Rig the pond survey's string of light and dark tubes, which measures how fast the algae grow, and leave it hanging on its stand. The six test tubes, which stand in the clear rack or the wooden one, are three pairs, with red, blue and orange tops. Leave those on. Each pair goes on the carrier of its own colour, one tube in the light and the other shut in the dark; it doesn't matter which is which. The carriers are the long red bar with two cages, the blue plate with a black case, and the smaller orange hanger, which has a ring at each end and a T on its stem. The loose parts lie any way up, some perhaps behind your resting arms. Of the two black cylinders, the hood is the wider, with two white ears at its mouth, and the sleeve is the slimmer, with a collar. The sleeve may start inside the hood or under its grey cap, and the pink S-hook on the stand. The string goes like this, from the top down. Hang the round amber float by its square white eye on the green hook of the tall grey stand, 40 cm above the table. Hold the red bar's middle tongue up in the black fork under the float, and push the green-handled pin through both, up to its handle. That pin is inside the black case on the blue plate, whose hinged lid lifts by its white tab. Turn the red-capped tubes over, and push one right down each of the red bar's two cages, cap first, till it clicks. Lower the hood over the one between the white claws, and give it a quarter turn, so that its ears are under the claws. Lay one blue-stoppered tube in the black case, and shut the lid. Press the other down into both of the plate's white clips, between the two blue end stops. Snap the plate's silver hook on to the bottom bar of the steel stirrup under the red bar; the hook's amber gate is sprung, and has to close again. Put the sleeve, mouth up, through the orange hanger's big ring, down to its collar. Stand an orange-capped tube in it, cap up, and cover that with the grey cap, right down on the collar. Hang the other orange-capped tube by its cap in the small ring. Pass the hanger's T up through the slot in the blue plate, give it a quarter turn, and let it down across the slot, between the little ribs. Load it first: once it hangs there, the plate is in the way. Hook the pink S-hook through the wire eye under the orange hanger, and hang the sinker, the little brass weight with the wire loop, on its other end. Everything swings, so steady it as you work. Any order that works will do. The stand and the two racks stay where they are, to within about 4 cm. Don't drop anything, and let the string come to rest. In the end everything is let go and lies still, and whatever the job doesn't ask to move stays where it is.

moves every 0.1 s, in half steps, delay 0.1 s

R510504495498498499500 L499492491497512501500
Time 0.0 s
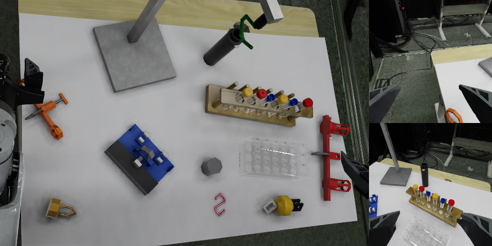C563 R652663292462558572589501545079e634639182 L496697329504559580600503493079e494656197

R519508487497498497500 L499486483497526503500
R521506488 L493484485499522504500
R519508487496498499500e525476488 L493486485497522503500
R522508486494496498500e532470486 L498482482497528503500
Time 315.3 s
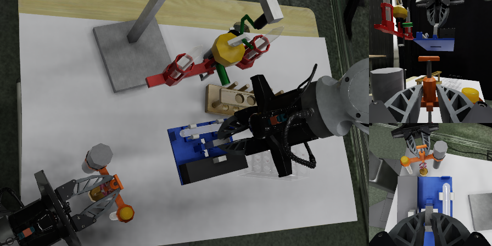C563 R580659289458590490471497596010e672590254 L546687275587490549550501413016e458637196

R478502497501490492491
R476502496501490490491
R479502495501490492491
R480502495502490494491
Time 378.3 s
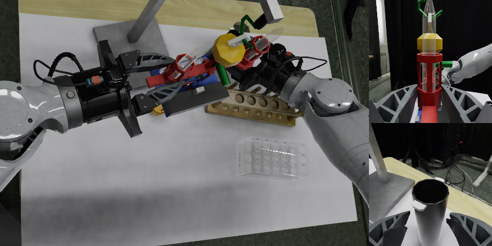C563 R611712357437547562570500572053e651635253 L563657316593500537537500407029e461641225

R487506514
R496500507
hold
hold
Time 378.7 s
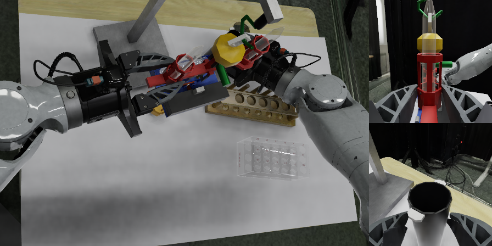C563 R609713359437547562570500572053e648636256 L563657316593500537537500407029e461641225

hold
R499498502502498501460
R499498502502498501460
R499500502500500500460
R498500499500500500465
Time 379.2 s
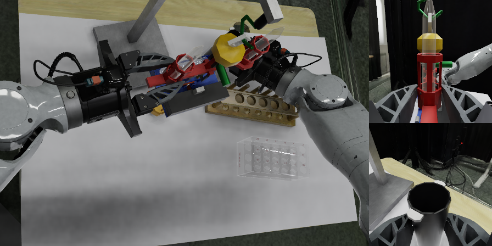C563 R609713359436546561569500572036e648636256 L563657316593500537537500407029e461641225

R500500500500500500465
R500500500500500500465
R500488500
R500476500
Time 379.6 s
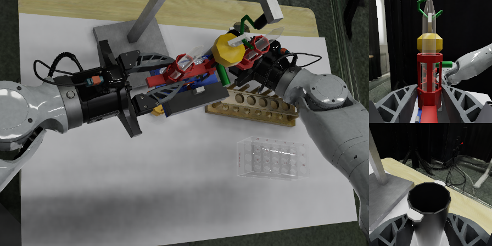C563 R608713359436546561569500572036e648635256 L563657316593500537537500407029e461641225

R504470501
R504478501
R502478501
R502474501
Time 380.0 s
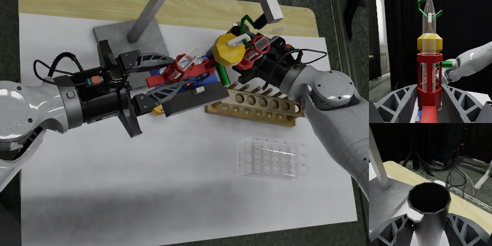C563 R608708359436546561569500573036e651634254 L563657316593500537537500407029e461641225

R504468501
R502468501
R502470501
R502472501
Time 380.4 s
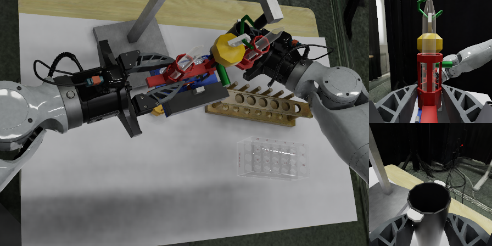C563 R608703359436546561569500572036e655632252 L563657316593500537537500407029e461641225

R504484501
R502494501
R502500501
hold
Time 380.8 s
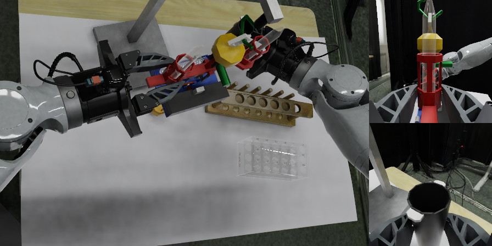C563 R608699359436546561569500573036e657630251 L563657316593500537537500407029e461641225

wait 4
L501500498498502499490
L501500498497504497490
L501500498495504496490
L503500499495504496490
L503500497495506496490
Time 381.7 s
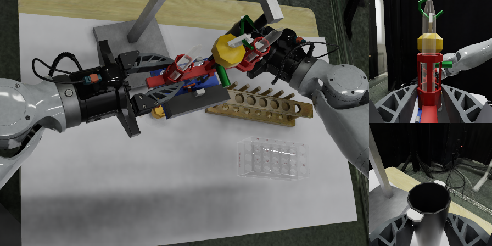C563 R608699359436546561569500572036e657630251 L563657315594499535535497406029e462641225

L503500499495506496490
L503500499497504497490
L503500499497504497490
L501500496495504496490
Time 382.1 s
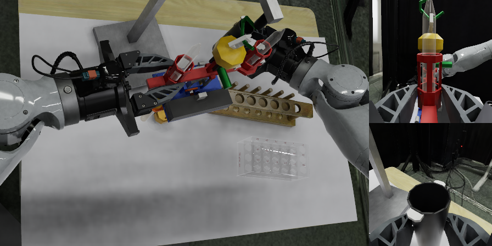C563 R609699359436546561569500572036e657630251 L563657315595498531531493405029e462642227

L501500498495504496490
L503500499495506496490
L503500499495506496490
L503500499495504496490
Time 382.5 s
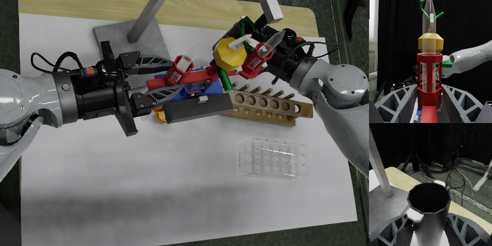C563 R609699359436546561569500572036e657630251 L563657314596496528528489404029e463642228

L503500497495504496490
hold
hold
hold
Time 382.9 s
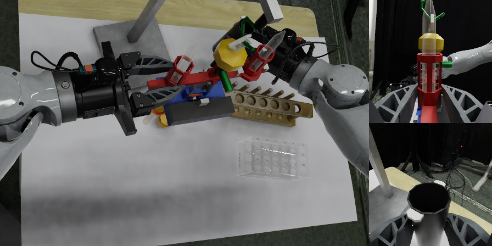C563 R609699359436546561569500572036e657630251 L564657314596495526525486404029e464642228

hold
hold
hold
hold
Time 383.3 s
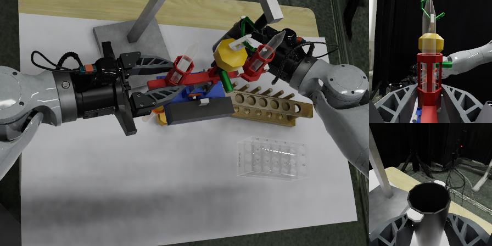C563 R609699359436546561569500572036e657630251 L564657314596495526525486404029e464642228

hold
hold
hold
hold
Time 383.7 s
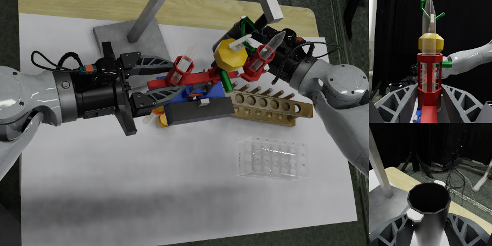C563 R609699359436546561569500572036e657630251 L564657314596495526525486404029e464642228

hold
hold
hold
hold
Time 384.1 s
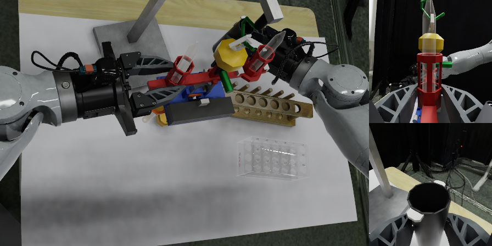C563 R609699359436546561569500572036e657630251 L564657314596495526525486404029e464642228

hold
hold
hold
hold
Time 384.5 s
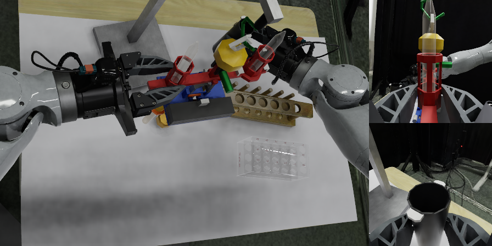C563 R609699359436546561569500572036e657630251 L564657314596495526525486404029e464642228

hold
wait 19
R503500499499500497490e503498499
R514506496499500489490e508494494
R527510495503500478490e516488491
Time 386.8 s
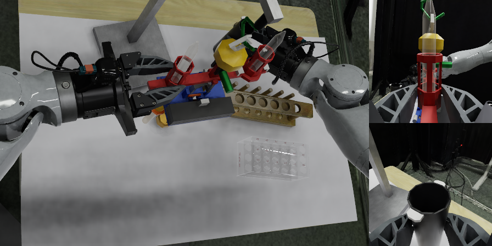C563 R609700359436547561569500572036e657630251 L564657314596495526525486404029e464642228

R543512491505500468490e524480487
R557510488505498460490e529472483
R570504486509498450490e535466478
R580492489514498441490e538460475
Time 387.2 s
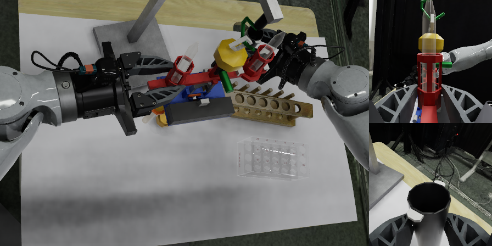C563 R620702358452560564567478571036e662625248 L564657314596495526525486404029e464642228

R584474491519496437490e539452473
R584450495527492433490e539446471
R577426499535488429490e538440471
R557400500541486429490e535434472
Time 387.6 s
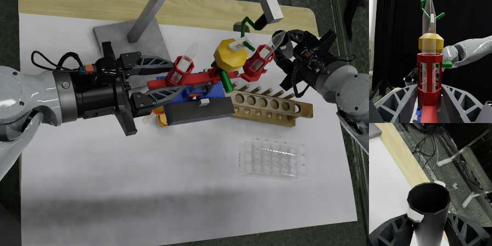C563 R637696358477565572549444567036e669617243 L564657314596495526525486404029e464642228

R530376498546482433490e532430473
R498354493551476437490e528428474
R466342482554470440490e523426476
R433338469557466445490e518424479
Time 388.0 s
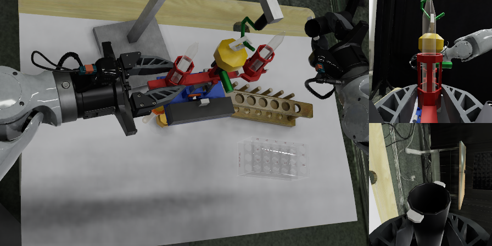C563 R644666359496538592498407538036e675601237 L564657314596495526525486404029e464642228

R407340451556464454490e513426481
R387344434555460462490e508430482
R377352420553458468490e503432484
R377374407549460474490e499438489
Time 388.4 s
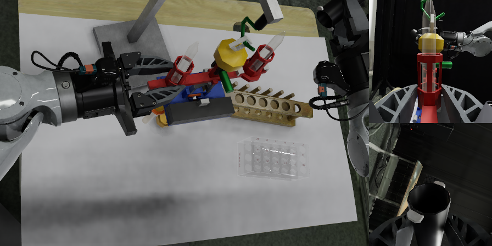C563 R625632348477500597462408491036e678587234 L564657314596495526525486404029e464642228

R382400400541460480490e498444495
R398420404533464484490e496452494
R418436417527472488490e495462496
R440456435521480494490e496474499
